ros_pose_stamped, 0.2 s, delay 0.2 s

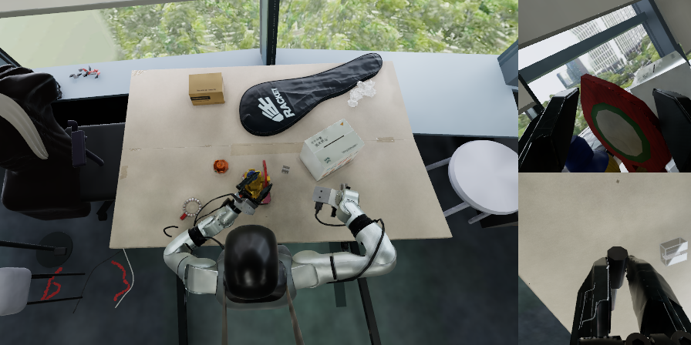R 211 -286 75, 12 -2 -99, 93 -34 12, 14. L 275 -40 192, 57 -75 33, -54 -65 -54, 54. Camera 3 -15 1039, 33 -2 -94, -6 -100 0
right_pose: {position: {x: 0.2106, y: -0.2861, z: 0.0746}, orientation: {x: 0.817, y: 0.574, z: 0.041, w: 0.043}}
right_gripper: {position: 0.0136}
left_pose: {position: {x: 0.2750, y: -0.0402, z: 0.1915}, orientation: {x: 0.418, y: -0.400, z: 0.806, w: 0.126}}
left_gripper: {position: 0.0542}

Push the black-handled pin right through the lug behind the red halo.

right_pose: {position: {x: 0.2067, y: -0.2502, z: 0.0780}, orientation: {x: 0.715, y: 0.687, z: 0.128, w: 0.036}}
right_gripper: {position: 0.0000}
left_pose: {position: {x: 0.2751, y: -0.0404, z: 0.1917}, orientation: {x: 0.418, y: -0.400, z: 0.806, w: 0.126}}
left_gripper: {position: 0.0537}
